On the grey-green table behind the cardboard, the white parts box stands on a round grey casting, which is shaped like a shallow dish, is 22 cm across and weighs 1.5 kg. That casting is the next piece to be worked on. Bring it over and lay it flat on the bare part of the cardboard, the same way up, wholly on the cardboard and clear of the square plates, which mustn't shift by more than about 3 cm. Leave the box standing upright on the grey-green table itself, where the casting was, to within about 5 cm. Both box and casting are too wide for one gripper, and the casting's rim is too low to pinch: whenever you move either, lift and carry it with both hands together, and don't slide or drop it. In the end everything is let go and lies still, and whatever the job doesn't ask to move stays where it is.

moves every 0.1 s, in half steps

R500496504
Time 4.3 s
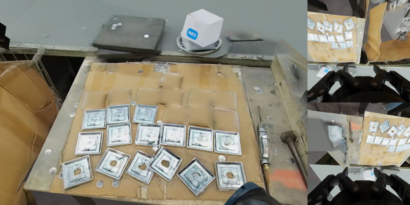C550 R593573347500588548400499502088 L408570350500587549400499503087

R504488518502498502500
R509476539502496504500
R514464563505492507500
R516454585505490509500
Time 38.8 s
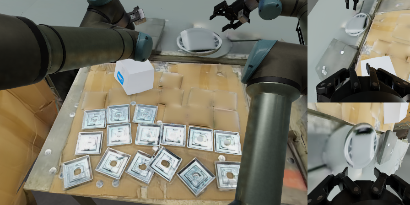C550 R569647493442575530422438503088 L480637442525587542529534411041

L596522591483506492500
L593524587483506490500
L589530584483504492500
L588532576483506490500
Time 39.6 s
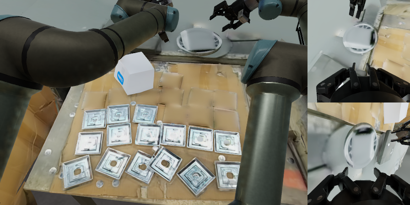C550 R569647493442575531422438503088 L510647468538590520525511404041

L554536530485502494500
L547532522487502494500
L538530516489502495500
L531526508491502495500
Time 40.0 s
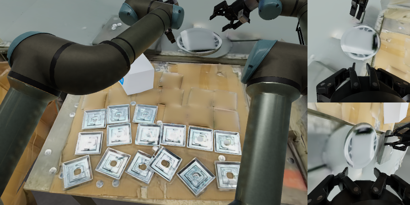C550 R569647493442575531422438503088 L518652472541590513524503403041

L523520505494502497500
L516514500
L508508501
L504508498
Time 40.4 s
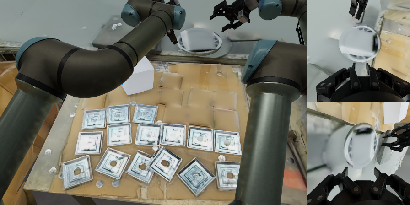C550 R569647493442575531422438503088 L520653472543590511524500403041

L502504500
L502506500
hold
hold
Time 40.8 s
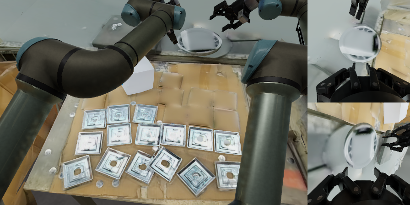C550 R569647493442575531422438503088 L520653472543590511524501403041

L502504498
hold
hold
hold
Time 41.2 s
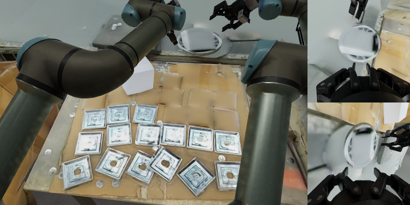C550 R569647493442575531422438503088 L520654472542590511524500403041

hold
R498510498 L502508502
R496518498 L504516502
R496526498 L504526502498500500517
R496522500 L504526500498500500517
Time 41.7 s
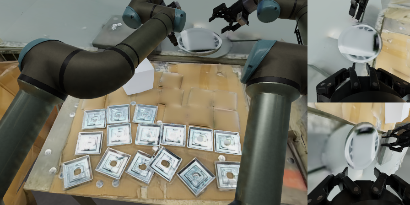C550 R568650493442575531422438503088 L521657472543590510523500403047

R496526500 L504528500498500500517
R496526498 L504524500500500500506
R498522498 L504524500
R498518498 L502520500
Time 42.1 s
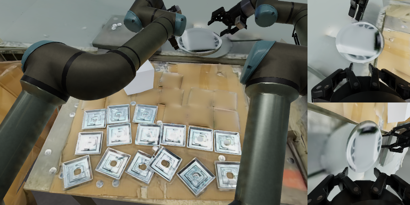C550 R568654493442575531422438503088 L521661472543590510523500403058

R496514500 L502518500500500500507
R496516498 L502518500500500500507
R496516498 L504516500500500500507
R498516498 L504516500
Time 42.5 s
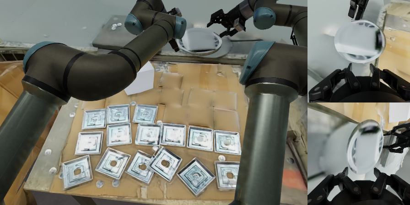C550 R567656493442575531422438503088 L522663472543590510523500403065

R496512500 L504514500
R498510498 L502508500
R496506498 L502506500
R496506497 L504506502
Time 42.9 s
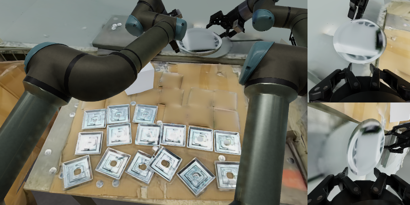C550 R566658493442575530422438503088 L522664472543590510523500403065

R494502499 L506506501
R494502497 L506506501
R494496499 L504506502
R496496498 L504504502
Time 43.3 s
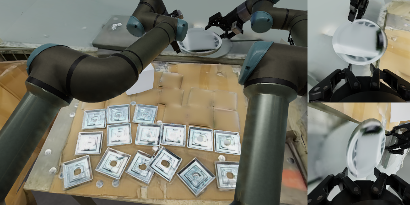C550 R565660492441575530422438504088 L524665473543590510523500403065

R496494500 L504504502
R496494500 L504504502
R496494500 L502504502
R496494498 L502502500
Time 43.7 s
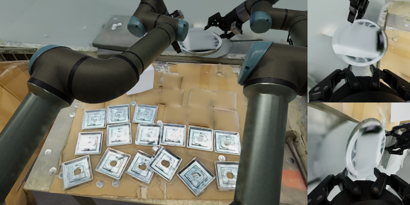C550 R564660492441575530422438504088 L525666473543590510523500403065

R496492498 L504502500
R496492498 L504502502
R496490500 L504502502
R496492498 L506500501
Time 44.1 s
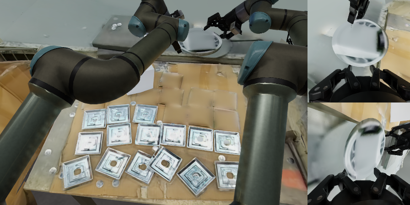C550 R564660492441575530422438504088 L525666473543590510523500403065

R496492498 L506500501
R496492498 L506500501
R494492499 L506500499
R494492499 L506498499
